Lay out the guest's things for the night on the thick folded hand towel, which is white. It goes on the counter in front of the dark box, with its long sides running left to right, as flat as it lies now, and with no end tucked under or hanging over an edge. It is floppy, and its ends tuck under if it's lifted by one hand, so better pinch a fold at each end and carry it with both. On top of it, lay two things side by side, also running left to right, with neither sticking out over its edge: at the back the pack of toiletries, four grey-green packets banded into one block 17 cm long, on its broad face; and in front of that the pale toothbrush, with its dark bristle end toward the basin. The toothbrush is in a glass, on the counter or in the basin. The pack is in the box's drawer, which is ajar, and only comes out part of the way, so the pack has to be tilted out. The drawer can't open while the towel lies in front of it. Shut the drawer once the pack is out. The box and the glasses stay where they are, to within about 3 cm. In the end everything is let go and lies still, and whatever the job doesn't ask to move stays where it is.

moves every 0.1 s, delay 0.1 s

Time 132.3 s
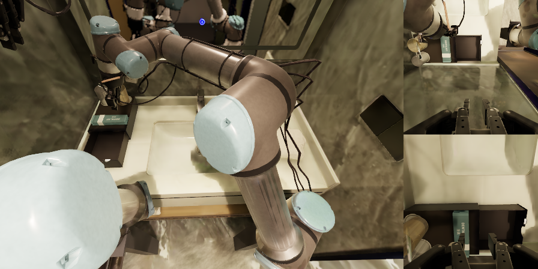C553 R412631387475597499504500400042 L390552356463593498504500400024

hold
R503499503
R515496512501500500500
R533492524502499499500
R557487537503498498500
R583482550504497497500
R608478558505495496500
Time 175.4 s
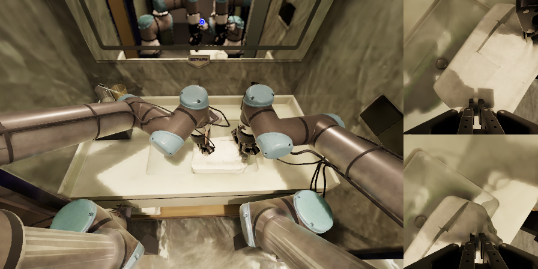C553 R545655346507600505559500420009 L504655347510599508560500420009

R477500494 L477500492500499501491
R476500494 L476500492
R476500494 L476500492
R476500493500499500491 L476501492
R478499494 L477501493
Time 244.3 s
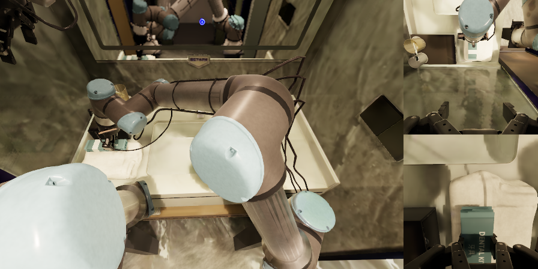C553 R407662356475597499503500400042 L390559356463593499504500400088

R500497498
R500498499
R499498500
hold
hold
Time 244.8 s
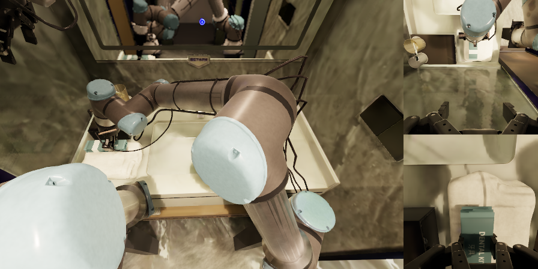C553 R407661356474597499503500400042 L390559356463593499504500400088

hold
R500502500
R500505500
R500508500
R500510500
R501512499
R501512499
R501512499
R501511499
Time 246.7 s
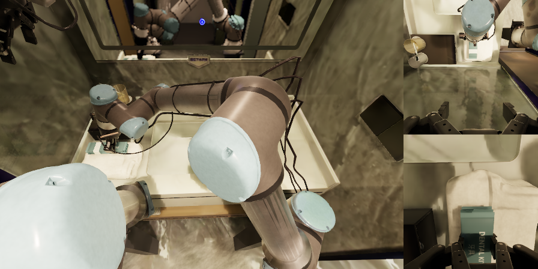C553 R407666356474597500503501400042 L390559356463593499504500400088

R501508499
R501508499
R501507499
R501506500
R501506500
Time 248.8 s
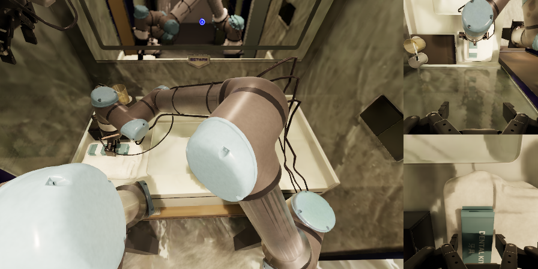C553 R407668356475597499503500400064 L390559356463593499504500400088

R503445512501497502474
R506434524502493504474
R510427535503490506474
R512424542503488507490
R513423546504488507483
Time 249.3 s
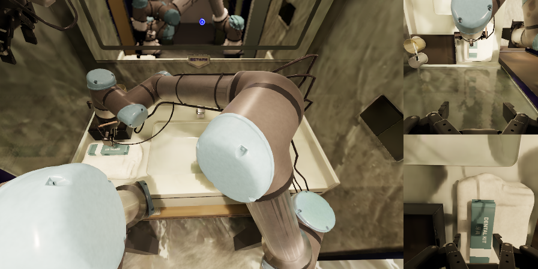C553 R408652360473596499508501400048 L390559356463593499504500400088

R511440535503490506500
R511440536503490506500
R508457525502493504500
R505470518501495503500
R503481510501497502500
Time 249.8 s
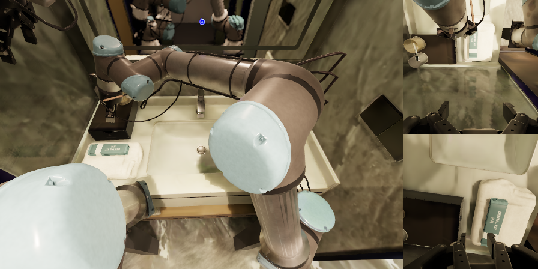C553 R412634371467594499518505402038 L390559356463593499504500400088

R501490505
R500494502
R500496501
R500497500
hold
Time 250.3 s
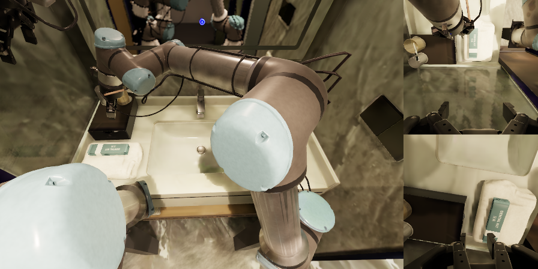C553 R412631373466594498520506402038 L390559356463593499504500400088

hold
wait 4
R494500510501499501500
R482497537505494506500
R467493574510488512500
R457490611516482518500
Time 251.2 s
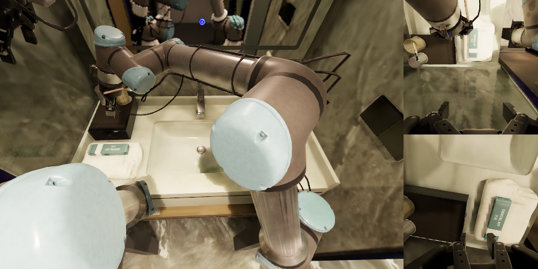C553 R411630376464593499522508403038 L390559356463593499504500400088

R464492597514485515500
R466491610518483517500
R473492608519483516500
R479494595517485513500
R486496570513489510500
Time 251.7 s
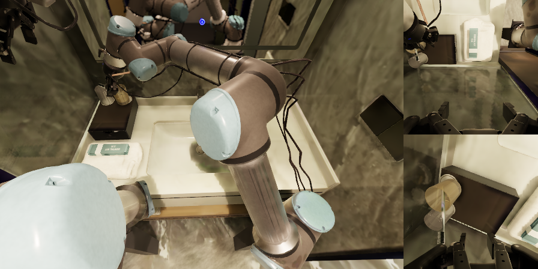C553 R399626410447584507536530412038 L390559356463593499504500400088

R492499544508493506500
R496501524505496503500
R498502512502498501500
R500502506
R500502504
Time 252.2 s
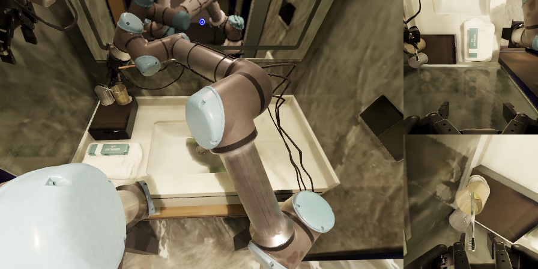C553 R397625420442581510539538416038 L390559356463593499504500400088

R500502502
R500502501
hold
hold
hold
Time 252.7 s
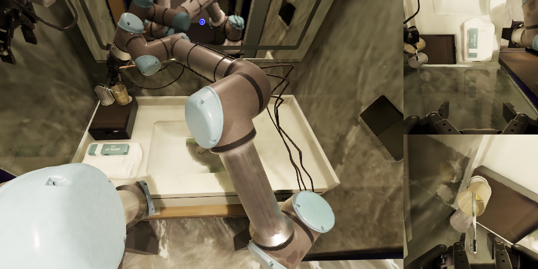C553 R397626421442581510539538416038 L390559356463593499504500400088

hold
hold
R497504500500500500488
R494509501500500500488
R491514502500500500488
R489516503
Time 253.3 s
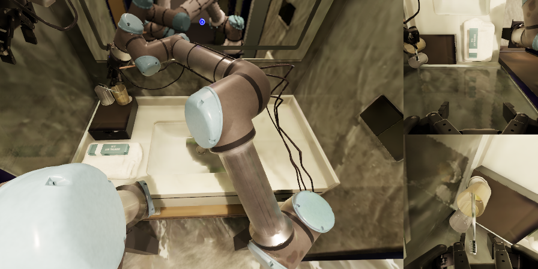C553 R397627422442581510539538416035 L390559356463593499504500400088

R488517503501500500494
R489516503
R490514503
R491513502
R491512502
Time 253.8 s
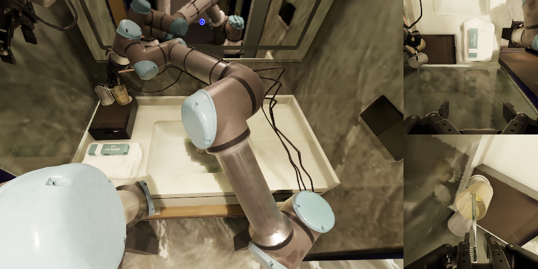C553 R394632422443581510539538416026 L390559356463593499504500400088

R492511502
R492510502
R493509502
R493508501
R494508501
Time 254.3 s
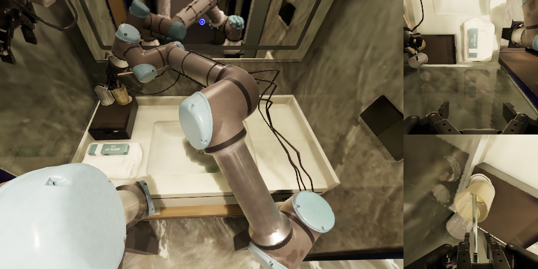C553 R392635423443581510539538416026 L390559356463593499504500400088

R495507501
R495506501
R496505501
R496505501
R496504500
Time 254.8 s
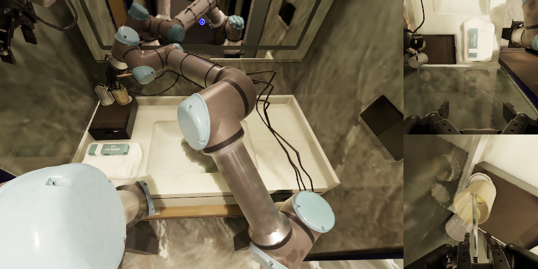C553 R391637424443581510539538416026 L390559356463593499504500400088

R496504500
R496504500
R497504500
R497503501
R497503501
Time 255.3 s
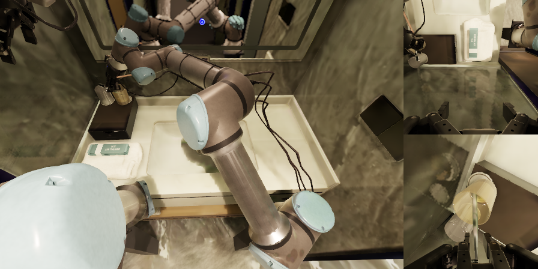C553 R390638424443581510539538416026 L390559356463593499504500400088

R497503501
R497503500
R497503500
R497503500
R497503500
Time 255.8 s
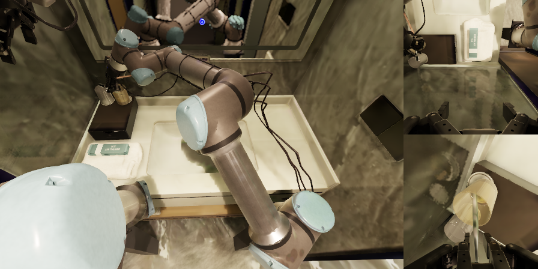C553 R389639424443581510539538416026 L390559356463593499504500400088

R497502500
R498502500
R498501500
hold
hold
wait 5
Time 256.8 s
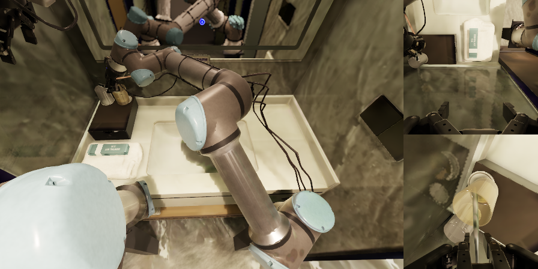C553 R388640424442581510539539417026 L390559356463593499504500400088

R500500500500500500474
R500500500500500500474
R500500500500500500474
hold
R500500500500500500483
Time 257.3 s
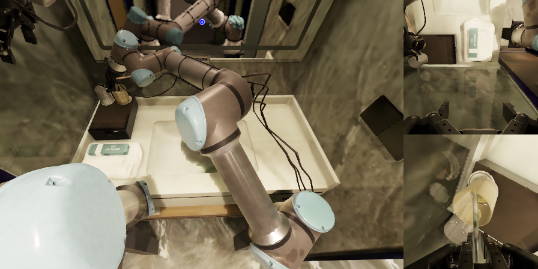C553 R388640424442581510539539417012 L390559356463593499504500400088

R500500500500500500493
R500500500500500500493
R500500500500500500493
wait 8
R496486494
R493471488
R490450480
R488430473
R494422467
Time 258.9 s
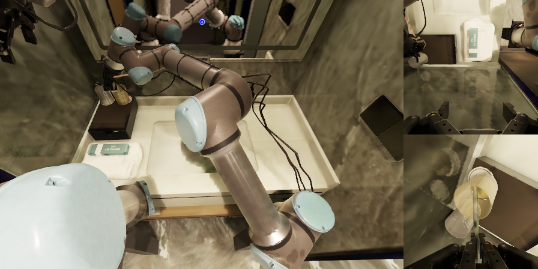C553 R387635422443581510540538417008 L390559356463593499504500400088

R502422462
R505440470
R505459478
R504476487
R502488493
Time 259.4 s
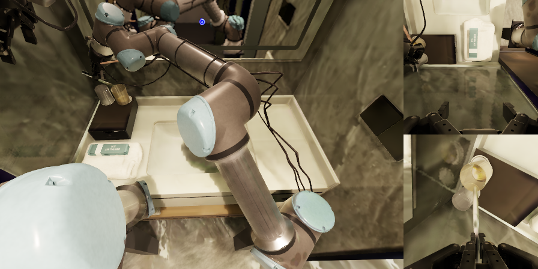C553 R386616413442581510539539417008 L390559356463593499504500400088

R502493496
R501495498
R501497499
R501498499
hold
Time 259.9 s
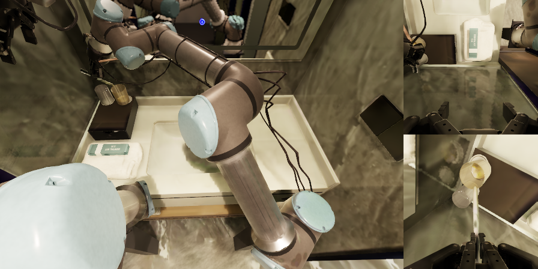C553 R387614412442581510539539417008 L390559356463593499504500400088

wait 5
R500502498502497500493
R502503494504493499493
R503505490507488499493
R505505484510483498493
R507506479513478498493
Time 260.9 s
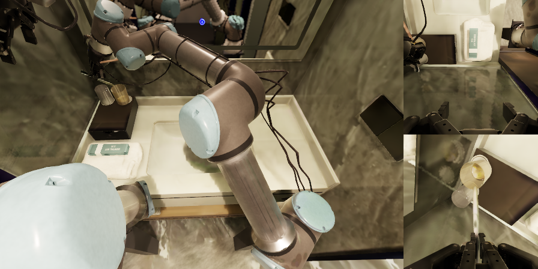C553 R387614410443581510544541420008 L390559356463593499504500400088

R509508475516473497493
R510509471518469497493
R512511468520466497493
R514512465521464497493
R515513463522462497493
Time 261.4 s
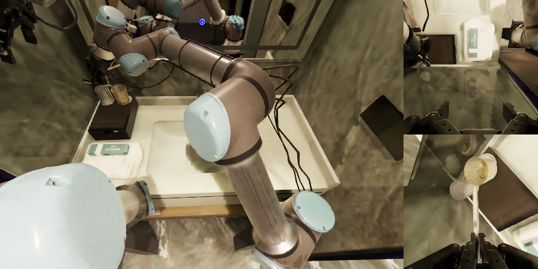C553 R390617403443582507565551443008 L390559356463593499504500400088

R517514461522461497493
R518514461522461498493
R519514460522462498493
R519514461522463499493
R519514462521465499493
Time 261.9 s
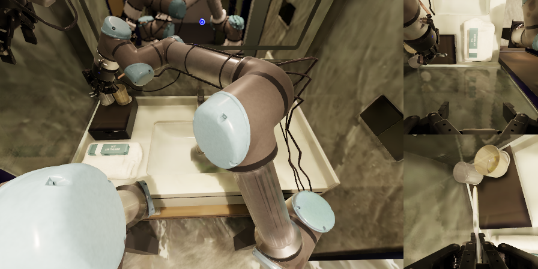C553 R395621392443582503581557485008 L390559356463593499504500400088

R518513465519467499493
R516512468517471499493
R514510472514475499493
R512508477512479500493
R509506483508485500493
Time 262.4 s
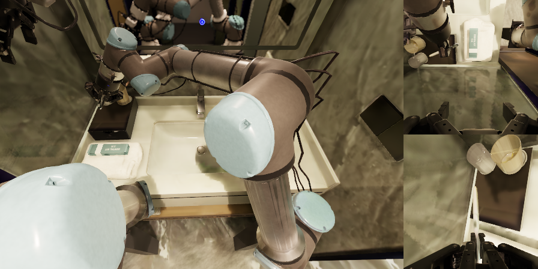C553 R400625382444583500580555523008 L390559356463593499504500400088

R506504489505490500493
R503502493503494500493
R501501496502497500493
R500500498
hold
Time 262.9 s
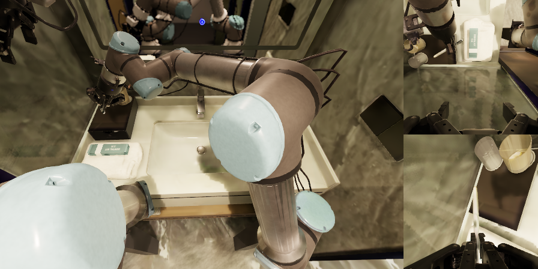C553 R402627378444583499577553534008 L390559356463593499504500400088

hold
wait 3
R500501499500499500493
R500506494503495500493
R499512486507489499493
R499520477511482498493
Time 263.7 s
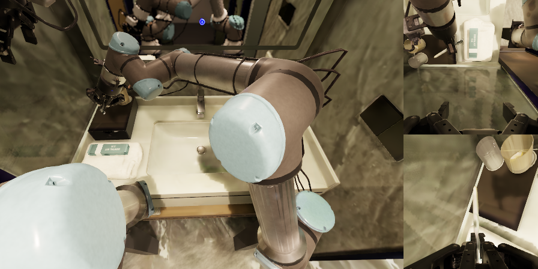C553 R402627378444583499577553536008 L390559356463593499504500400088

R500528468516475498493
R501535460520469497493
R502540453523463497493
R504544447525459497493
R506546443527456497493
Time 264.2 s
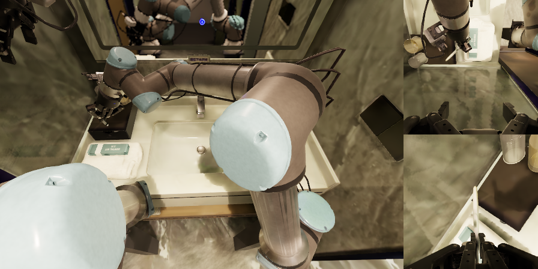C553 R402635368446584499565542564008 L390559356463593499504500400088

R508547442527454497493
R510546442527454497493
R512544444526456497493
R512540448524459497493
R512535454521464497493
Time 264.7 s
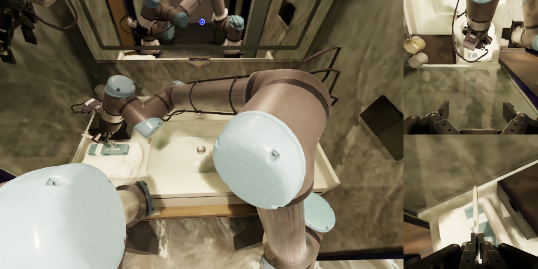C553 R404649351450587498527518594008 L390559356463593499504500400088

R511528462517470498493
R509520472512478498493
R506513482508486499493
R504508490504492499493
R502504495502496500493
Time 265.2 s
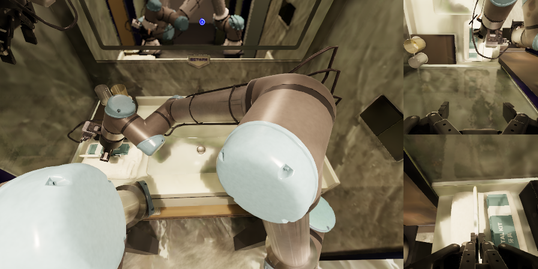C553 R407657340453588498498501600008 L390559356463593499504500400088

R501502498
hold
hold
hold
hold
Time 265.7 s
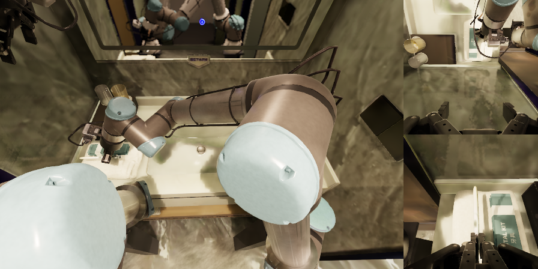C553 R407658339452588498497500600008 L390559356463593499504500400088

R500504500
R500508500
R500511500
R500514500
R500516500
R500515500
R500514500
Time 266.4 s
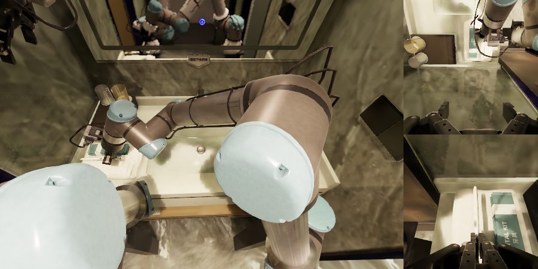C553 R407660339452588498496500600008 L390559356463593499504500400088

R500513500
R500512500
R500511500
R500510500
R500510500
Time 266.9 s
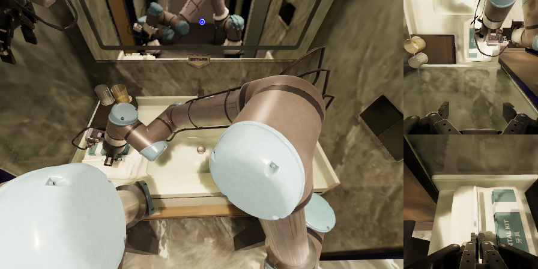C553 R407663339452588498496500600008 L390559356463593499504500400088

R501509500
R501508500
R501508500
R500507500
R500507500
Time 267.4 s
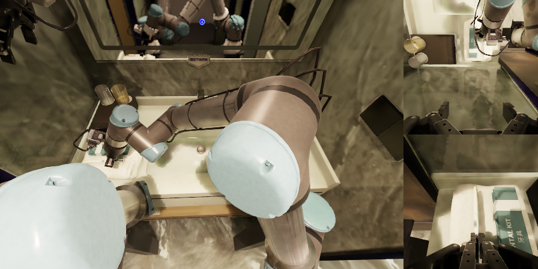C553 R407665339452588498496500600008 L390559356463593499504500400088

R500507500
R500507500
R500507500
R500507500
R500507500
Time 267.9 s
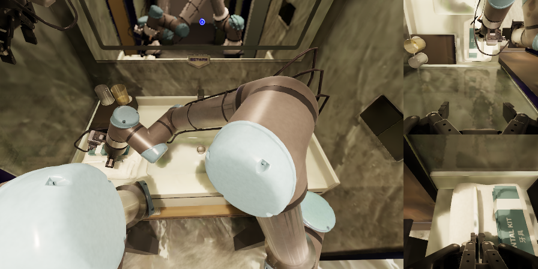C553 R407666339452588498496500600008 L390559356463593499504500400088

R500507500
R501506500
R501505500
R501504500
R500504500
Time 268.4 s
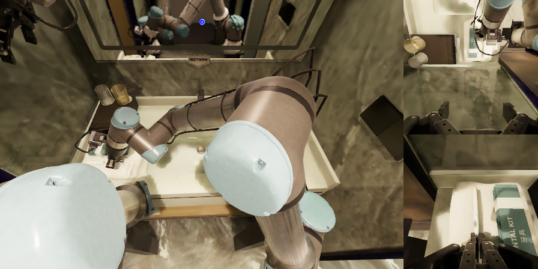C553 R407667339452588498496500600007 L390559356463593499504500400088

R500503500
R500503500
R500502500
hold
hold
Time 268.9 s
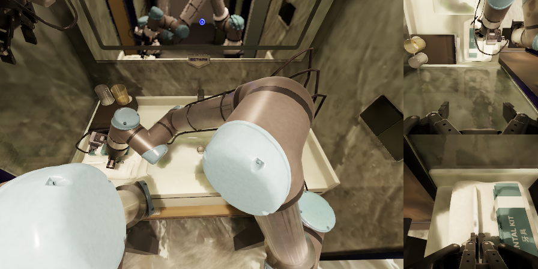C553 R407668339452588498497500600007 L390559356463593499504500400088

hold
hold
hold
hold
hold
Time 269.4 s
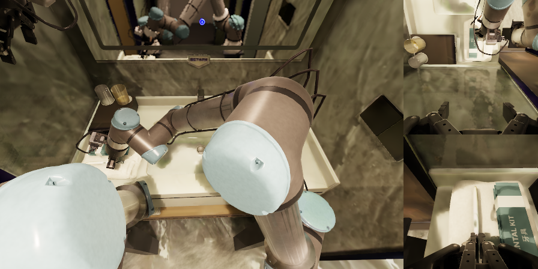C553 R407669339452588498497500600007 L390559356463593499504500400088

hold
hold
R500499500500500500517
R500499500500500500517
R500498500500500500517
R500498500500500500517
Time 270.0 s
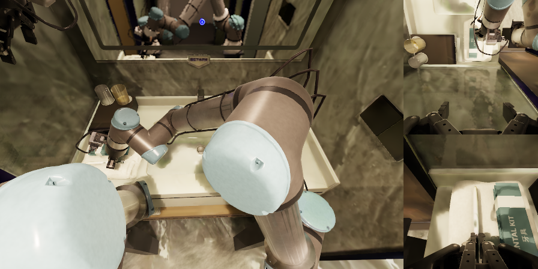C553 R407668339452588498497500600009 L390559356463593499504500400088

R500495500500500500514
R501494500
R500480500
R500467500
R512453506
